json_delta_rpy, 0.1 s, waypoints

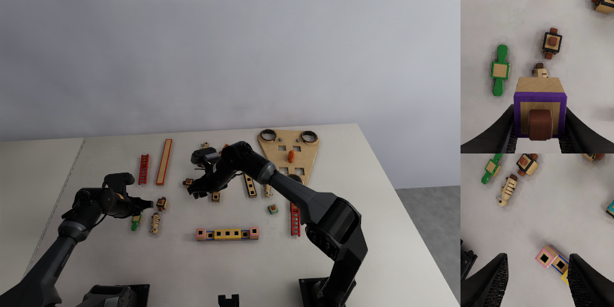R 275 54 225, 4 49 -87, 53 -75 -40, 50. L 247 280 182, 34 -4 -94, 3 -100 5, 31. Camera -96 -35 887, 62 0 -79, -3 -100 -3

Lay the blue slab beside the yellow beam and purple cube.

{"right": {"position": {"x": 9.1, "y": 26.7, "z": 22.6}, "rotation": {"roll": 6.3, "pitch": 13.6, "yaw": -17.8}}, "left": {"position": {"x": 1.4, "y": 1.7, "z": 9.6}, "rotation": {"roll": 0.0, "pitch": -1.3, "yaw": 0.3}, "grip": 0.00}}
